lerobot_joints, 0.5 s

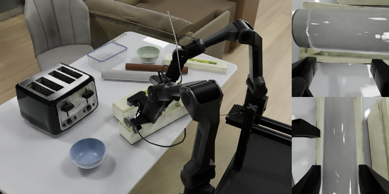R joints 39 104 -75 20 39 -41, 303 21 99, 15 44 -89, 94 -33 0, 43. L joints -29 94 -53 7 34 -21, 295 139 77, 35 -12 -93, -29 -96 1, 71. Camera -233 948 939, 43 -67 -60, -84 -54 0
{"right_j1.pos": 39.4, "right_j2.pos": 104.0, "right_j3.pos": -74.9, "right_j4.pos": 19.7, "right_j5.pos": 38.8, "right_j6.pos": -40.7, "right_grip.pos": 49, "left_j1.pos": -29.0, "left_j2.pos": 94.0, "left_j3.pos": -52.7, "left_j4.pos": 6.9, "left_j5.pos": 34.3, "left_j6.pos": -21.4, "left_grip.pos": 81}

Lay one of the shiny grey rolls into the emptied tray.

{"right_j1.pos": 41.1, "right_j2.pos": 107.8, "right_j3.pos": -77.8, "right_j4.pos": 18.2, "right_j5.pos": 38.6, "right_j6.pos": -38.1, "right_grip.pos": 29, "left_j1.pos": -29.1, "left_j2.pos": 94.9, "left_j3.pos": -52.3, "left_j4.pos": 6.9, "left_j5.pos": 34.4, "left_j6.pos": -21.7, "left_grip.pos": 80}
